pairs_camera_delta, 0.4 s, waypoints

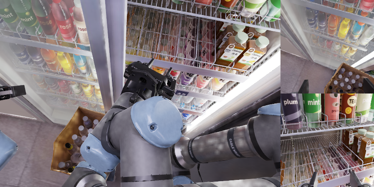R 58 -76 565, 43 -61 67, 87 48 -13, 54. L -393 -3 571, -17 -9 98, 98 -16 15, 88. Camera 695, 9 -40 -91

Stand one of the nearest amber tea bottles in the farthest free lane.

R: position x=+36 y=-130 z=+104 rotation rx=+1.6 ry=+3.4 rz=+5.9 grip=+1
